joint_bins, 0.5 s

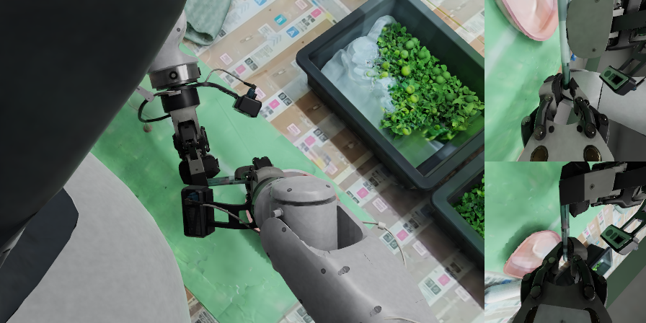R joints -24 -52 -7 -111 -91 -37 28, 312 26 104, 18 52 -83, 55 65 53, 7. L joints 51 -50 -28 -78 -22 -21 -74, 256 81 104, -43 -78 -45, -24 -38 89, 13. Camera 103 -167 941, 25 25 -94, 72 -70 0

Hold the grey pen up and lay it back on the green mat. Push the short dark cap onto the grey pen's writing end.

128 128 128 128 128 128 129 0 128 129 127 129 126 127 126 58
